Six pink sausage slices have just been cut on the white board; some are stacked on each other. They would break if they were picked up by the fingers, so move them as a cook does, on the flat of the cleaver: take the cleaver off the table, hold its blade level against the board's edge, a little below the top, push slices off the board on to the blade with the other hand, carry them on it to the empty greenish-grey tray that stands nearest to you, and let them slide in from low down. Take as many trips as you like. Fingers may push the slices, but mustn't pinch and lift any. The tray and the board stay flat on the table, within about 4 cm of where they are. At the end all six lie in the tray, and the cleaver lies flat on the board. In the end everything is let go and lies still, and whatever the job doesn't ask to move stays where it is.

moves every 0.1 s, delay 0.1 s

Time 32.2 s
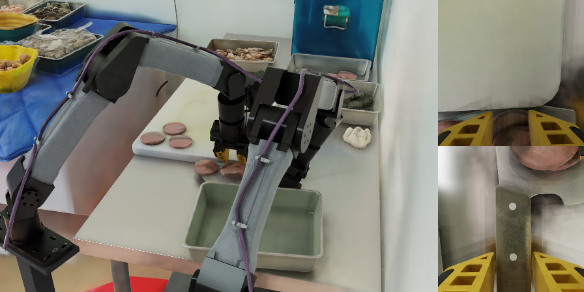C531 R530670485455589509524502597028 L508666508505597525596502473027

L502498503
L502498503
L502498503
L502498502
L502498502
L502498502
L502499502
L502499502
L502494503
L502489505
L502479507497500500500
L503469509494500501500
R499495498 L499469510490500503500
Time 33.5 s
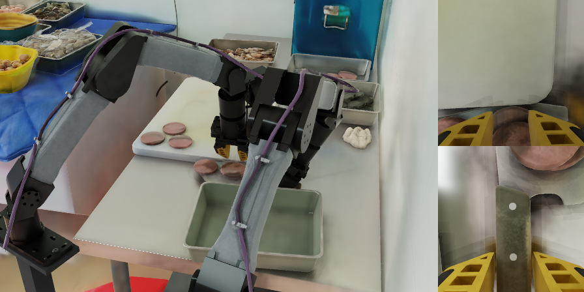C531 R530670485455589509524502597028 L509661509506596526596501474027

R499490497 L493482506487501506500
R498475495499502500490 L476508500486504511500
R498462494499504500490 L464526496486506514500
R497456492498506500490 L455529497490507512500
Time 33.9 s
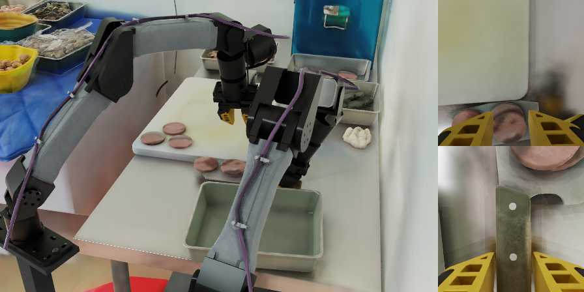C531 R531665485456589511526500597028 L509647515509597523597497475027

R497456490498508501490 L452519501494508508500
R496470489496508502490 L467503503498508502500
R497481486495507502490 L476489511503508495500
R499485486495507502490 L477490514505509494500
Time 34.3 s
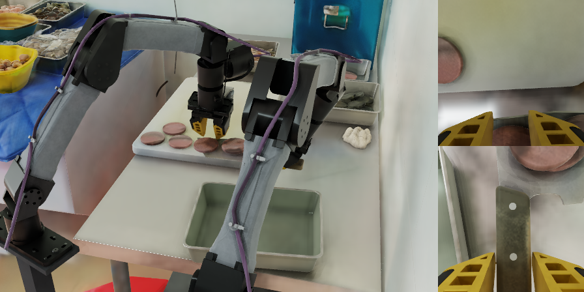C531 R530653485458589515531498595028 L494651514500599516596505471027

R500486485496507501490 L470498513504510496500
R500488479496506501490 L467498516504510496500
R501492473495505500490 L468498517504510496500
R503497472495504500490 L474499514504510497500
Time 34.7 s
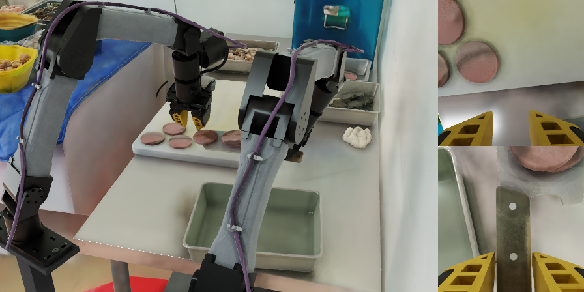C531 R529647482459589517535498594028 L481648517503598520594504467027

R508502464494504499490 L478499513504510496500
R511507456493504498490 L481499512503510496500
R510509462494503498490 L487501509502508497500
R513508462495502495490 L494501508502507497500
